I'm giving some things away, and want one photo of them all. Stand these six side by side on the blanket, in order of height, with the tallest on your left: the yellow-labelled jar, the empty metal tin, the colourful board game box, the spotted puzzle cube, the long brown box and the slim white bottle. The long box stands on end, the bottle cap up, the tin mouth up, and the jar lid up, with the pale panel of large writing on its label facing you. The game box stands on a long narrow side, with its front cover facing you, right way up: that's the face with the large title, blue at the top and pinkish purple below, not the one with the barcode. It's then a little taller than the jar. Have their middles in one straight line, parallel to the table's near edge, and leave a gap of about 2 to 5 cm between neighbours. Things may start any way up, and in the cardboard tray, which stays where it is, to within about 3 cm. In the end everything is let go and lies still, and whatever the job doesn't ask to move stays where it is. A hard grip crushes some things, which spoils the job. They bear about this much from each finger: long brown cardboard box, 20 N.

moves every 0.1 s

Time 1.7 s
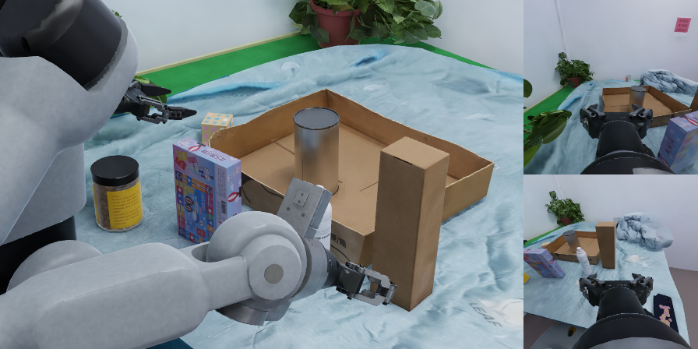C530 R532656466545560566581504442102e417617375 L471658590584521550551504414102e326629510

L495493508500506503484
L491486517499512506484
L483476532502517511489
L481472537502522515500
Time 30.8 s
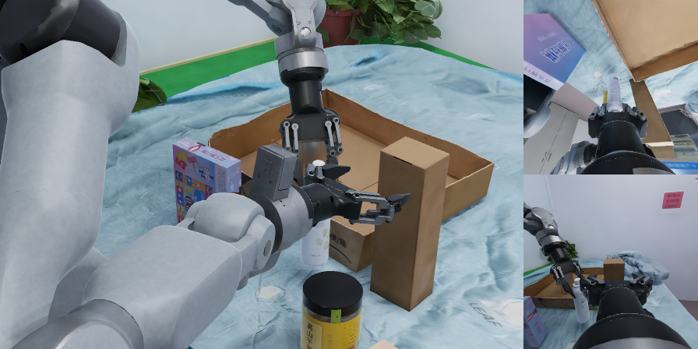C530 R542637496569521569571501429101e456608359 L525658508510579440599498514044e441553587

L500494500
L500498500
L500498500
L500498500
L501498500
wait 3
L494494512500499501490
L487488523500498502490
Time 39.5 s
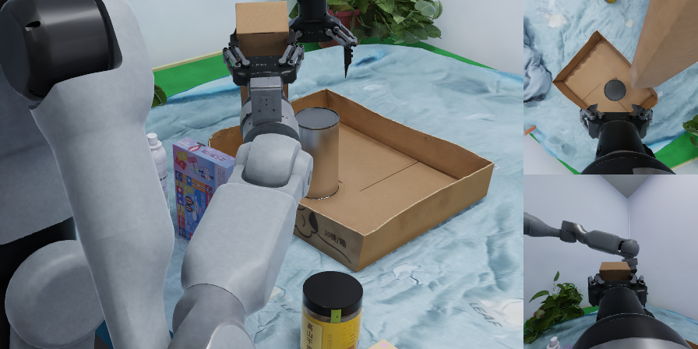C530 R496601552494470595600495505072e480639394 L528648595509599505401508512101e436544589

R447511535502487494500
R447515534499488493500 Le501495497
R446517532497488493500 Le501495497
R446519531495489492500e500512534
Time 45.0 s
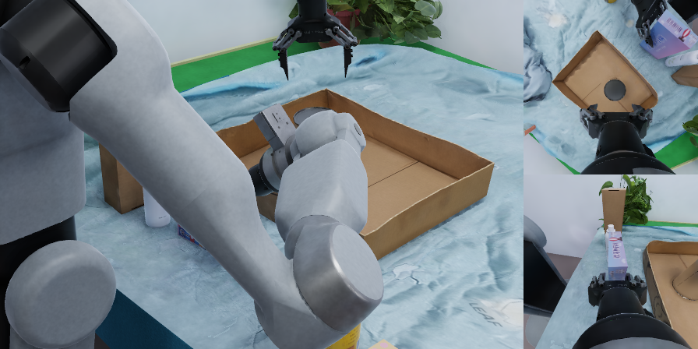C530 R477678539444567549566500575044e513627413 L527648595509599505401508511101e436543588

R500501500500500500460
R500501500500500500466
R500496500500500500469
R500491500500500500469
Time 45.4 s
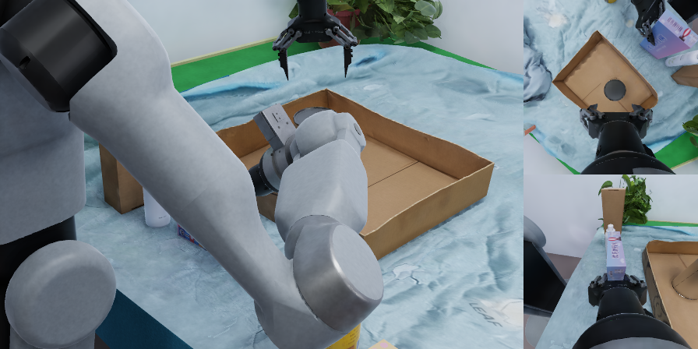C530 R477677539445567549567500575032e513627413 L527648595509599505401508511101e436543588

R499479500500500500469
R500469501
R500469502
R500475501
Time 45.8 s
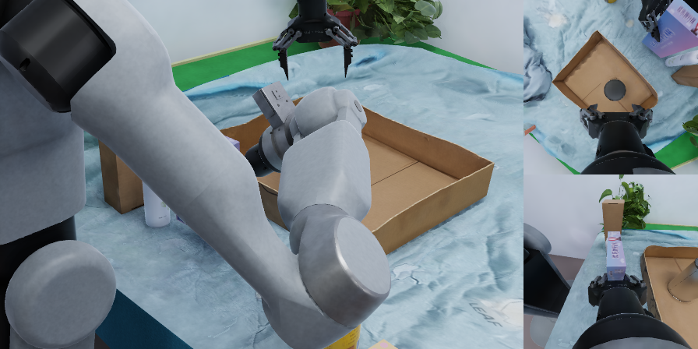C530 R477668539445568549567501574032e515625412 L527648595509599505401508511101e436543588

R500486501
R500493501
R500497500
R500497500
R499497500
R499497501
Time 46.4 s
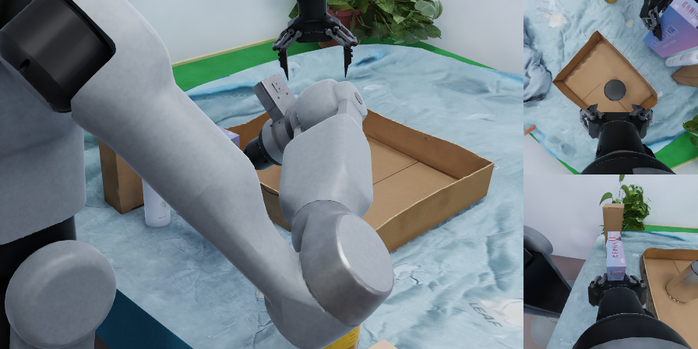C530 R477666539445567549567500575032e516624412 L527648595509599505401508511101e436543588

R500498501
hold
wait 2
R501500498503497495490
R502500496506494489490
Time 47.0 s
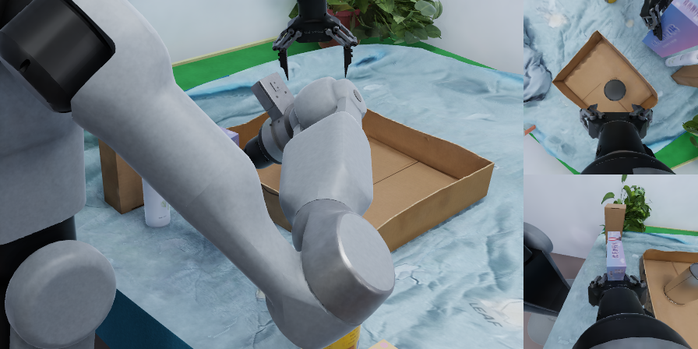C530 R478666538447569550564495576032e516623411 L527648595509599505401508511101e436543588

R502501494511489481490
R501501493515486475490
R500500491516484473490
R499500489516483474490
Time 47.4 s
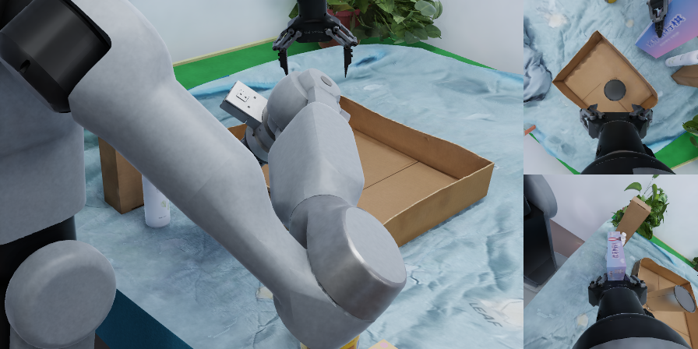C530 R480668535463574556539458582032e518618405 L527648595509599505401508511101e436543588

R499500489517482475490
R499500488517481475490
R499501486516480476490e493488474
R499501486516480477490e492488473
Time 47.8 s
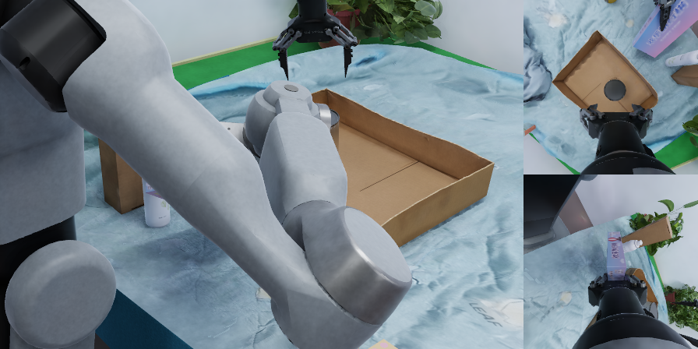C530 R483669531473571565494431572032e517612395 L527648595509599505401508511101e436543588

R500501487516480477490
R500501486516478477490
R500501485514477478490
R503502484513477479490
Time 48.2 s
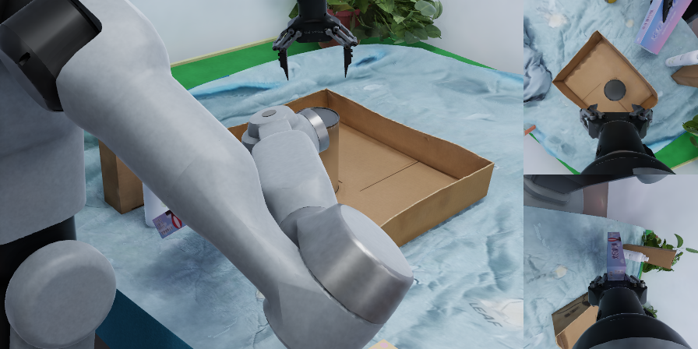C530 R486669526474563573448427545032e515605386 L527648595509599505401508511101e436543588

R504501484512475479490
R507503482509475479490
R510501482508475479490
R511499482508474478490
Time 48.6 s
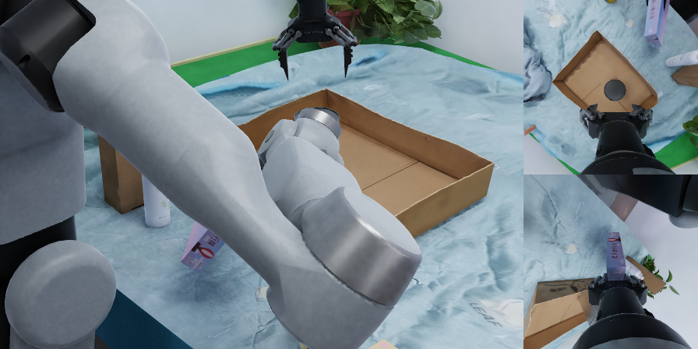C530 R489669520466562571416446507032e516597382 L527648595509599505401508511101e436543588

R512499482506473478490
R512499482505473479490
R513501484506473479490
R513503484506473479490
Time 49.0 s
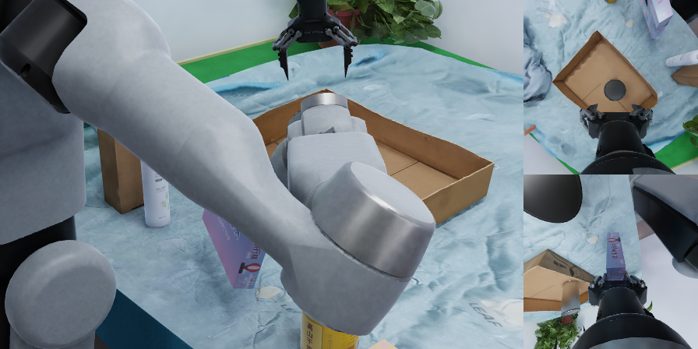C530 R495668514460569561409477466032e518592382 L527648595509599505401508511101e436543588

R512511486506474480490
R512517488506474482490
R507525491503482489490
R504529496502491494490
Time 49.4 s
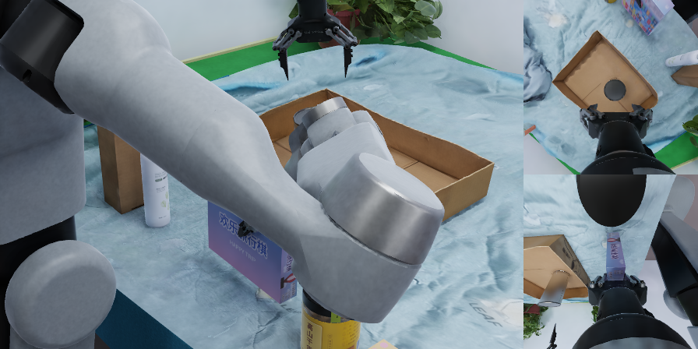C530 R499675511458574553421500439032e520591384 L527648595509599505401508511101e436543588

R500525497500496498490
R499519498
R500514500
R500513499e504498504
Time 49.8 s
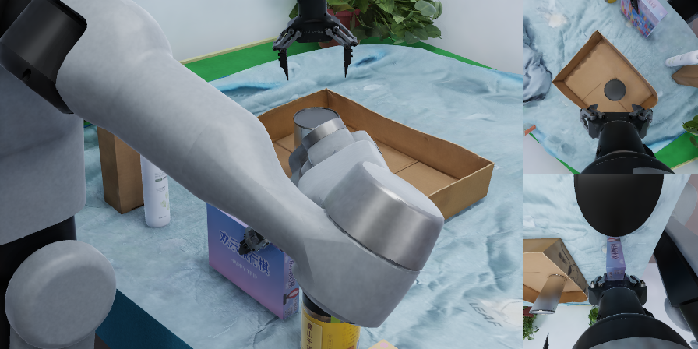C530 R499682511458574552422500437032e521593386 L527648595509599505401508511101e436543588

R499508499500500500523e504495503
R500502499500500500523
R500500499500500500519
R499502498500500500506
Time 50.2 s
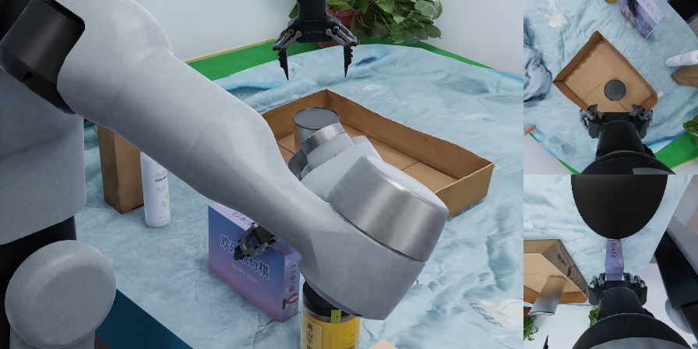C530 R499682511458574553422501437052e522592386 L527648595509599505401508511101e436543588

R499502499
R499502498
R499501499
R500501499
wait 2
R506489492 L499512488498499502500
R513477484 L499524476495497504500
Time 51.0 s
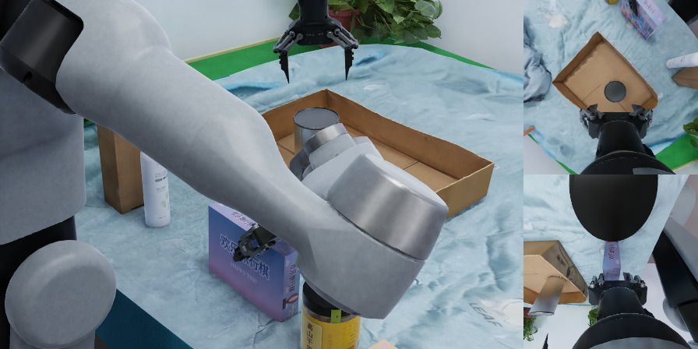C530 R500680508457574552422499437052e521589384 L527651592507600503401507510101e437545588

R523461477 L499539479496498504500
R527451472 L501544491498498502500
R528453478503501501540 L500542500
R524459486505502504540 L500537503
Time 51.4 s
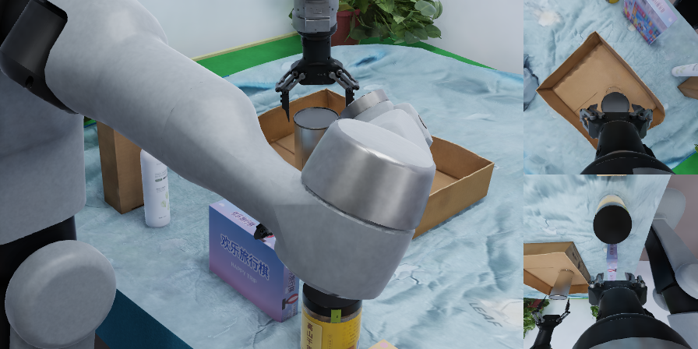C530 R508662498455571554422499437073e516578375 L528668587505600500400505508101e442554586

R517473502509503511538 L500526503
R514482516513505516519 L500519502
R513488532514507524508 L500509502500500500460
R514487545515508529500 L499504501500500500460
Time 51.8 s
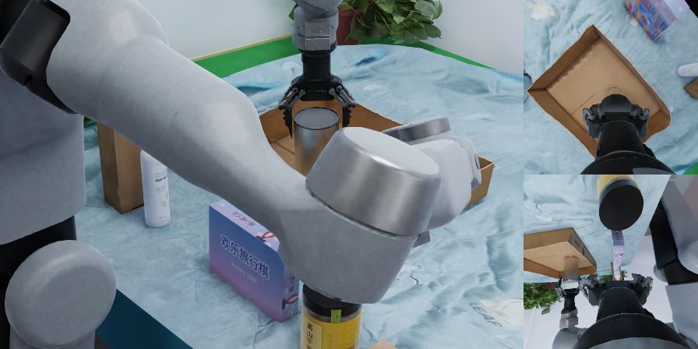C530 R512652508443543570420488442101e518582378 L528674587505600500400505508087e444558585

R518492552515508529500 L500501501500500500460
R519496552515507528500 L500501501500500500460
R518501540510506523500e505548536 L499496501500500500460
R517503527505505518500e500537527 L499490501500500500460
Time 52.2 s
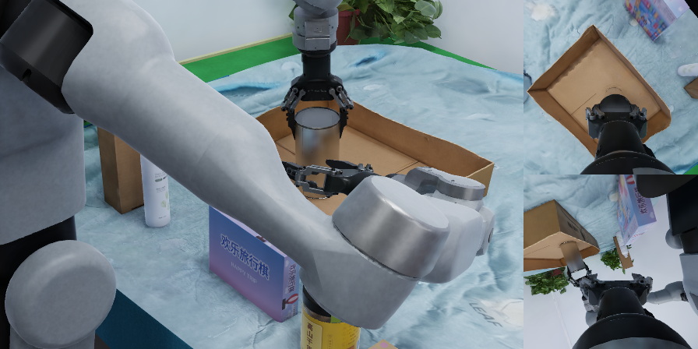C530 R518650526440507580423469445101e523600393 L528673587504600500400504508082e443557585

R513501514502503509500 L500479501
R506502505 L501471501
R502499501 L501473501
L500479501
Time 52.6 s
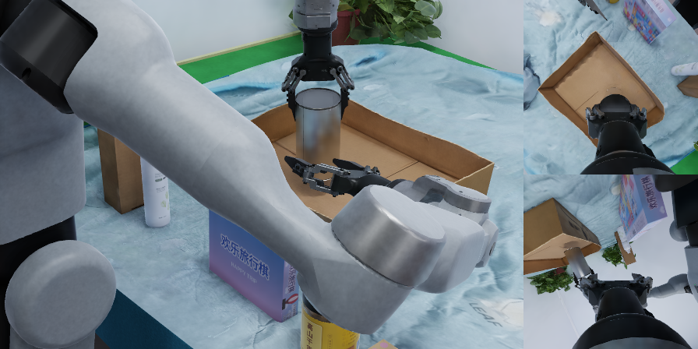C530 R520651528441503581424465446101e523604396 L528664588505600500400505508082e442552586

L500489500
L500495500
L499499500
Le499504502
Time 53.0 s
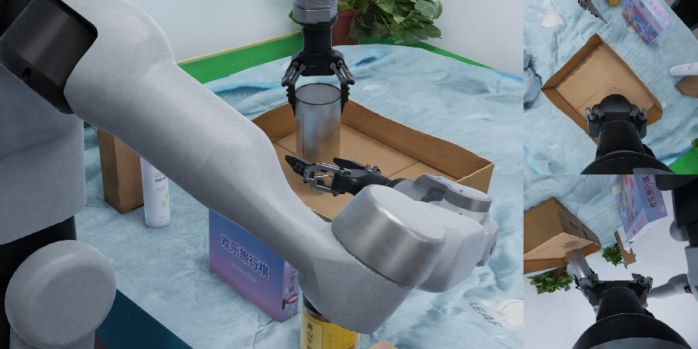C530 R520650529441503581424465446101e523604396 L528662588505600500400505508082e441551586

hold
hold
hold
hold
L492493495493497499490
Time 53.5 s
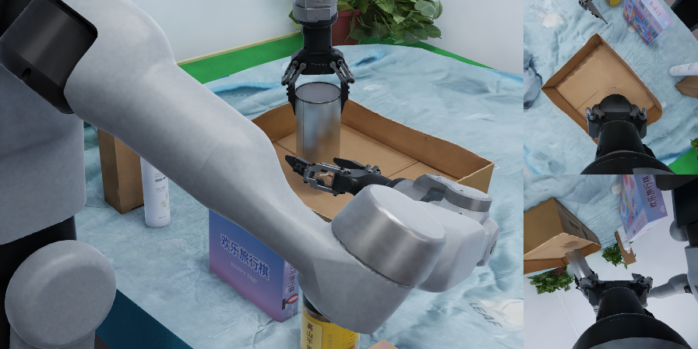C530 R520650529441503581424465446101e523604396 L527661587505600498400505507082e439552588

L485485488485495497490
L476477483477493495490
L471471474471492494490
L466472467468493496490
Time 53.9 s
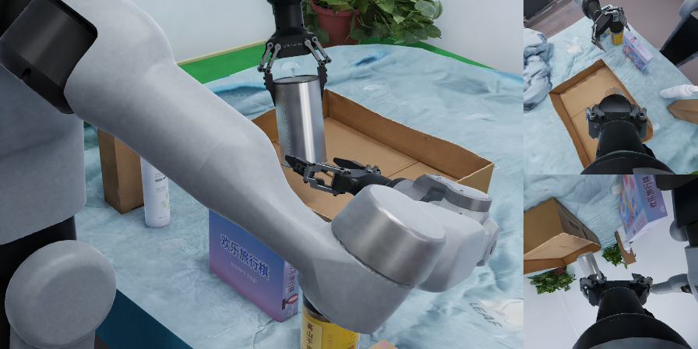C530 R520650529441503581424465446101e523604396 L516653578513592463401511492082e421553599

L464476461467495498490
L467481464470494498490e457513516
L471483470472492497490e457511513
L477487477479493497490
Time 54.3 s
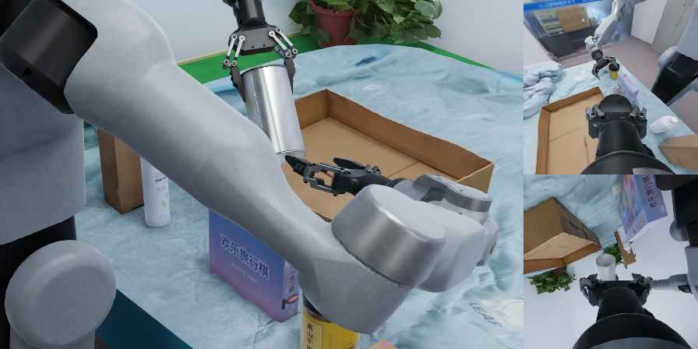C530 R520650529441503581424465446101e523604396 L503645562522568430403508477082e404559606

L482491482485495497490
L492493488492498497490
L498498496
L501498498
